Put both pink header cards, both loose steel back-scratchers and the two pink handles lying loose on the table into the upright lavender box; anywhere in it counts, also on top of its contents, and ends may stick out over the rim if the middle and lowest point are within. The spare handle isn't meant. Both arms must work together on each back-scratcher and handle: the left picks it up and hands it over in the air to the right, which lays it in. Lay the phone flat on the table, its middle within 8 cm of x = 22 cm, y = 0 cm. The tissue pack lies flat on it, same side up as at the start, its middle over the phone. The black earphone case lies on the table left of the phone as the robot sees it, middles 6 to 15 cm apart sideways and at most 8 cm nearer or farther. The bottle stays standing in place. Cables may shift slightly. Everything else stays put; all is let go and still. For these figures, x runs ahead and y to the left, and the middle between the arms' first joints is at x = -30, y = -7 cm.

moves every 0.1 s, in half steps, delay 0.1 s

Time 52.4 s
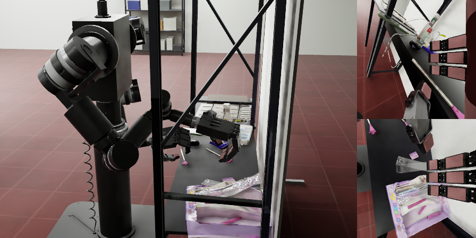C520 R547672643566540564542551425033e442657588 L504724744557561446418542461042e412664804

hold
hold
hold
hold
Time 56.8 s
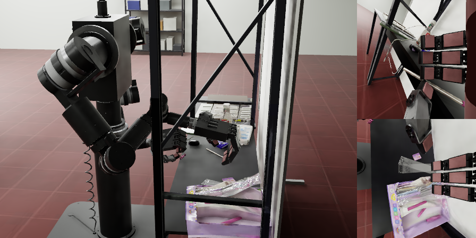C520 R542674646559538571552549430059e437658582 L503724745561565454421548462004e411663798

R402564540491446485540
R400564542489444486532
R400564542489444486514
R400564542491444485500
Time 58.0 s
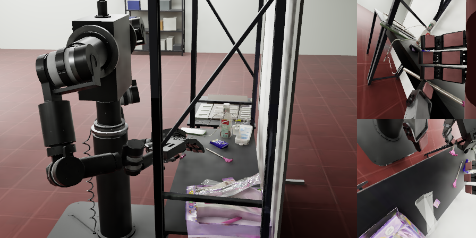C520 R489708674478546586597519515117e396662571 L503724745561565454421548462004e411663798

R483530548
R488524541
R491520535
R496510519
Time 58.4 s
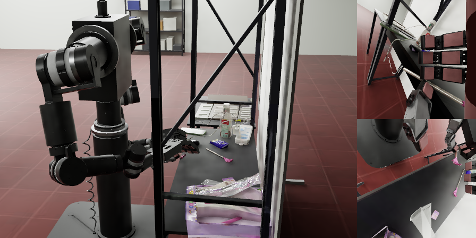C520 R485714684476546585597518518117e395664579 L503724745561565454421548462004e411663798

R499502504
hold
hold
R502504510
R502508520
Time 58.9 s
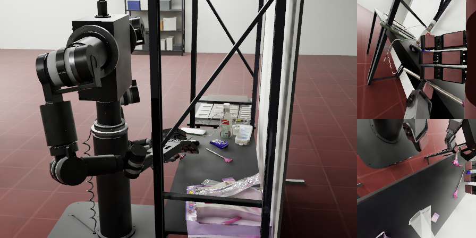C520 R485715685475546586597519518117e395664581 L503724745561565454421548462004e411663798

R501508526
R503510526500498500500
R502512520 L500500500500500500507
R502512512 L500500500500500500507
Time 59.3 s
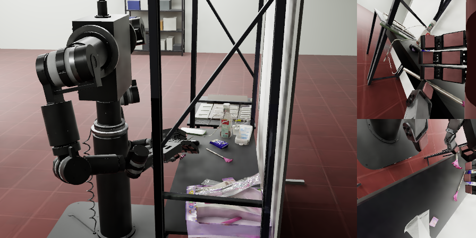C520 R485717690475546585597519518117e397665585 L503724745561565454421548462007e411663798

R501506506 L500500500500500500513
L500500500500500500514
hold
hold
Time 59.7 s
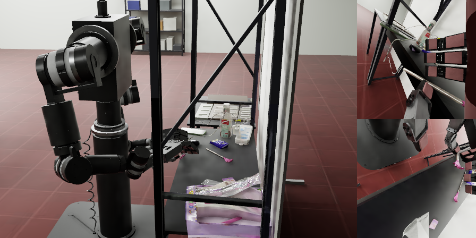C520 R486718691475546585596519519117e397665587 L503724745561565454421548462023e411663798

hold
hold
hold
L500500500500500500512
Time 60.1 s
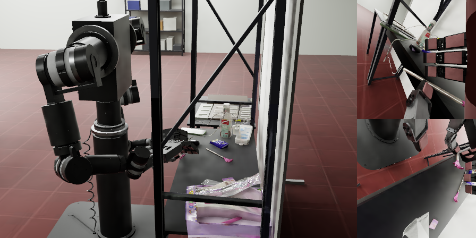C520 R486718691475546585596519519117e397665587 L503724745561565454421548462022e411663798

L500500500500500500512
hold
hold
hold
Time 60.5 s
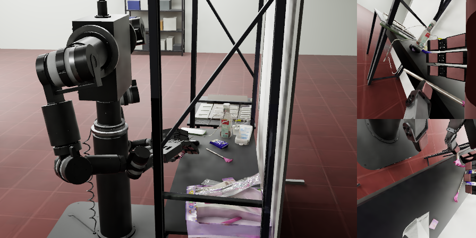C520 R486718691475546585596519519117e397665587 L503724745561565454421548462033e411663798

hold
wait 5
R500502500
R502504500
R502504500
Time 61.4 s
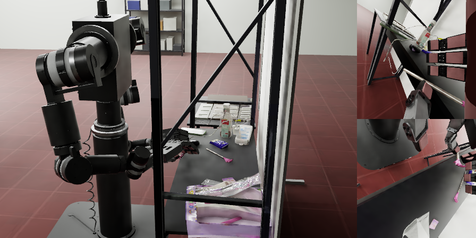C520 R486719691475546585596519519117e397665587 L503724745561565454421548462033e411663798

R502506500
R502506500
R502504500
R502504500
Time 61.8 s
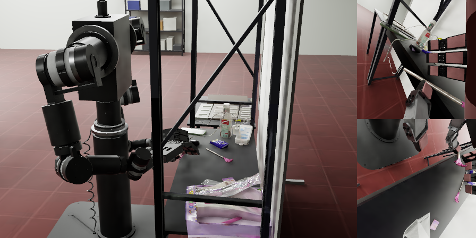C520 R486720691475546585596519519117e398665588 L503724745561565454421548462033e411663798

hold
R502502500
R502504500
R502504500
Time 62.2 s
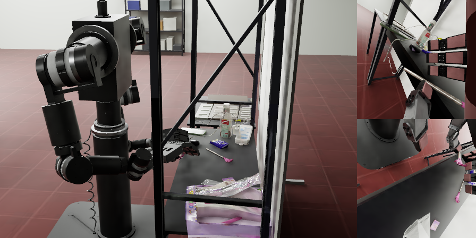C520 R486720691475546585596519519117e398665588 L503724745561565454421548462033e411663798

R502504500
R502504500
R502504500
R502506500500502498500
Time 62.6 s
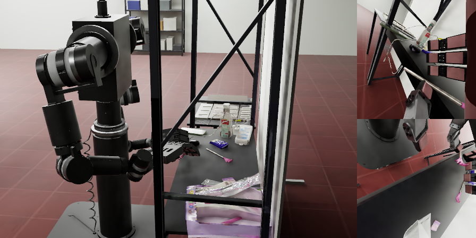C520 R487721691475546585596519519117e398665589 L503724745561565454421548462033e411663798

R502506500
hold
R502502500
R502504500
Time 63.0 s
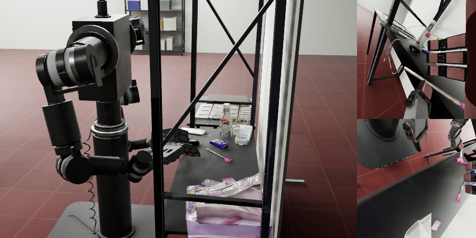C520 R487722691476546585597518518117e398665590 L503724745561565454421548462033e411663798

R502504500
R502504500
R502504500
R502504500
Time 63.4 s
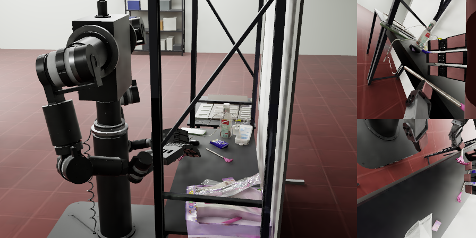C520 R488723691476546585597518518117e398665590 L503724745561565454421548462033e411663798

R502504500
R502504500
hold
R502504500
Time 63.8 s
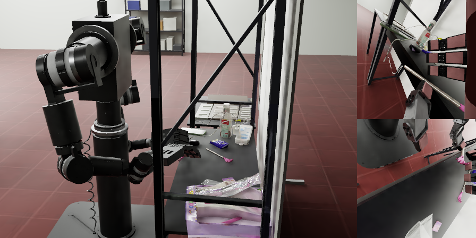C520 R488723691476546585597518518117e399665591 L503724745561565454421548462033e411663798

R502504500
R502504500
R502504500
R502504500
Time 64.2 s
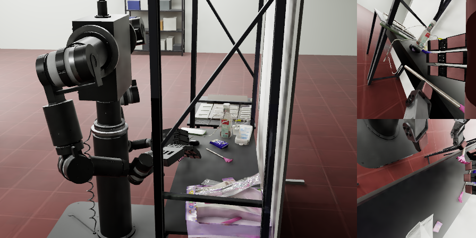C520 R488724691476546585597518518117e399665591 L503724745561565454421548462033e411663798

R502506500
R502506500
R502504500
hold
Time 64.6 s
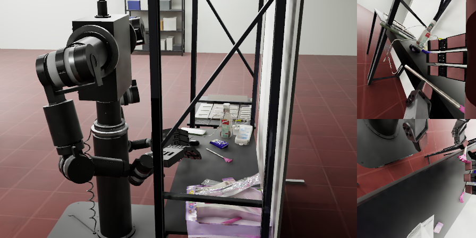C520 R489725691476546585597518518117e400665592 L503724745561565454421548462033e411663798

R500502500
R500504500
R502504500
R502506500
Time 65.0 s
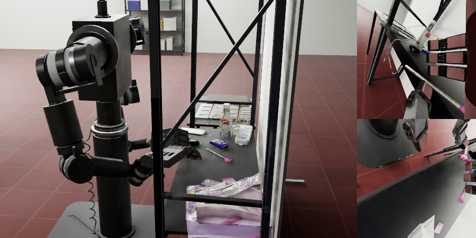C520 R489726691476546585597518518117e400665592 L503724745561565454421548462033e411663798

R502506500
R502504500
R502504500
R502504500
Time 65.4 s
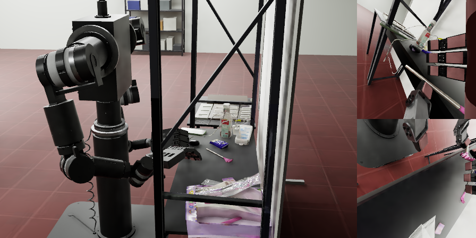C520 R489727690476546585597518518117e401665593 L503724745561565454421548462033e411663798

hold
R500504500
R502506500
R502504500
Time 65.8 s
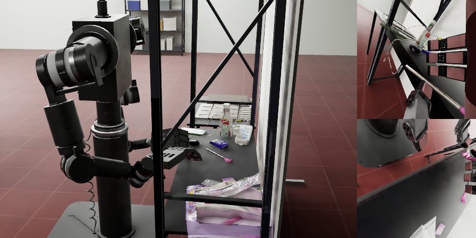C520 R489728690476546585597518518117e401665593 L503724745561565454421548462033e411663798

R502504500
R502506500
R502504500
R502504500
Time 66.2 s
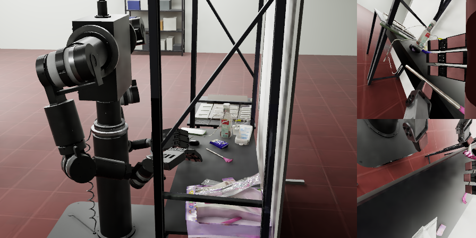C520 R490729690476546585597518518117e402665593 L503724745561565454421548462033e411663798

hold
R500504500
R500504500
R502504500
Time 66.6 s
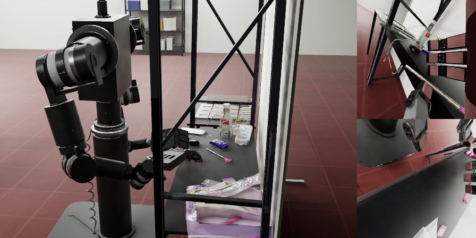C520 R490729690476546585597518518117e402665594 L503724745561565454421548462033e411663798

R502506500
R500504500
R500504500
R502504500
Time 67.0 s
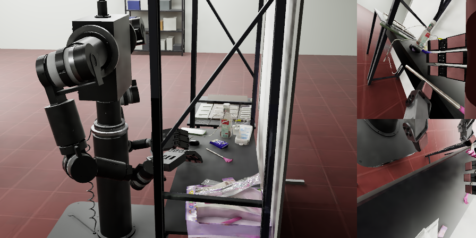C520 R490730690476546585597518518117e403665594 L503724745561565454421548462033e411663798

R502506500
R500506500
hold
R500504500
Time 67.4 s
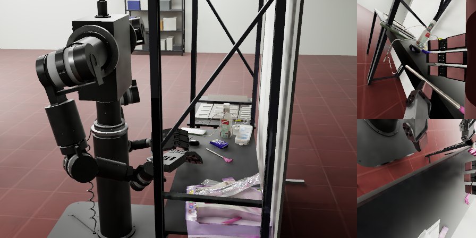C520 R490731690476546585597518518117e403665595 L503724745561565454421548462033e411663798

R500504500
R500504500
R500506500
R502504500
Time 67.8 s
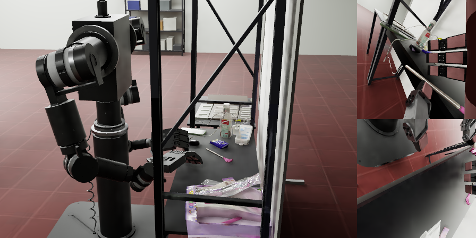C520 R490732690476546585597518518117e403665595 L503724745561565454421548462033e411663798

R502504500
R500504500
R500504500
R500500500
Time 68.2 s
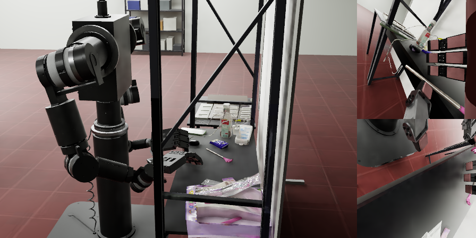C520 R491733690476546585597518518117e404665596 L503724745561565454421548462033e411663798

hold
hold
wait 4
R506498499
R511496496
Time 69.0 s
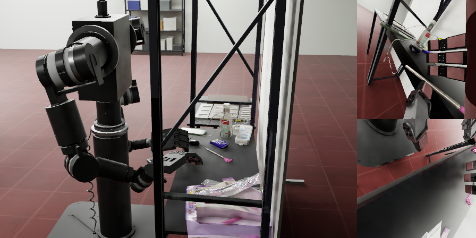C520 R491733690476546585597518518117e404665596 L503724745561565454421548462033e411663798

R511486496
R509476496
R507466494
R503460493
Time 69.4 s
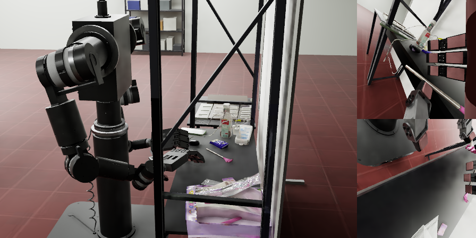C520 R493729689476546586597518518117e404665593 L503724745561565454421548462033e411663798

R496458493
R490458492
R490464492
R493470493
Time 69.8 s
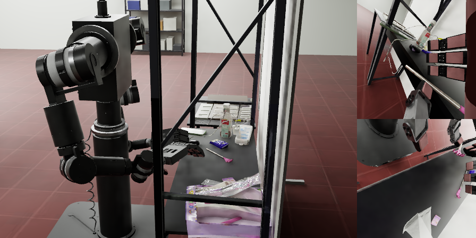C520 R492720688476546586597518518117e402665587 L503724745561565454421548462033e411663798

R495484497
hold
hold
hold
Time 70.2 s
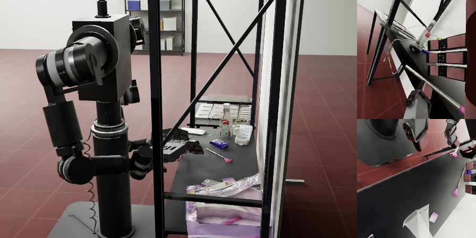C520 R491717687476546585597518518117e401665584 L503724745561565454421548462033e411663798

L502498500
L502496500
L502496500
L500496500
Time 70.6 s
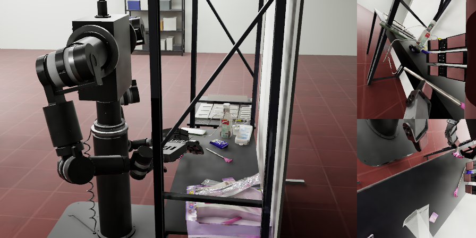C520 R491717687476546585597518518117e401665584 L504724745561564454421548462033e411663799

L500496500
L502496500
L502496500
L502496500e491496494
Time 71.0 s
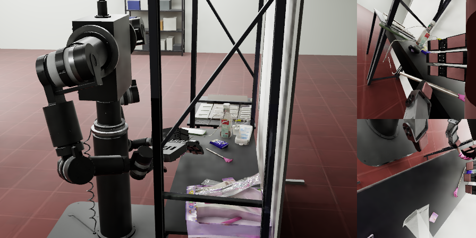C520 R491717687476546585597518518117e401665584 L504723745561564454421548462033e410663800

L502496500e491496494
L500496502
L502494500
hold
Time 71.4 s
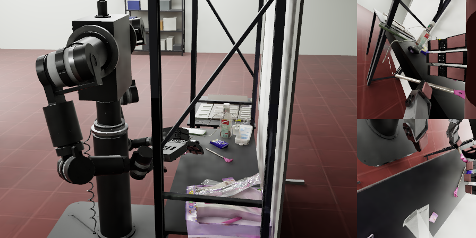C520 R491717687476546585597518518117e401665584 L504722745561564454421548462033e409662799

hold
hold
hold
hold
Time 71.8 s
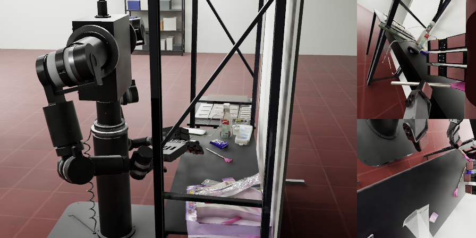C520 R491717687476546585597518518117e402665584 L504722745561564454421548462033e409662800

R510488498496494503500
R517476494495488505500
R531460490490482502500
R538452488486476503500
